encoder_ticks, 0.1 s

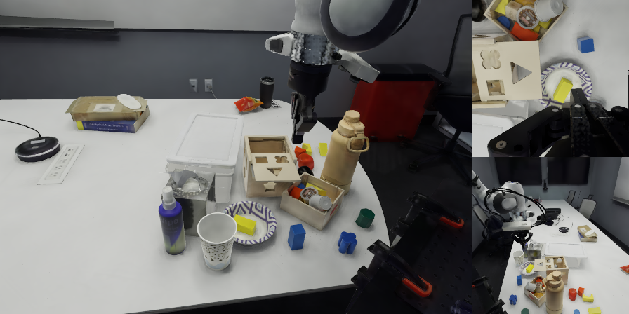R joints 7 0 0 -148 -3 150 -39, 442 47 289, 1 -3 -100, -73 69 -3, 0. Camera 166 518 592, 58 -59 -56, -70 -71 3
2123,2050,2046,358,2008,3751,1610,0

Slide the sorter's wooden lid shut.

2109,2142,2046,405,2046,3791,1524,0
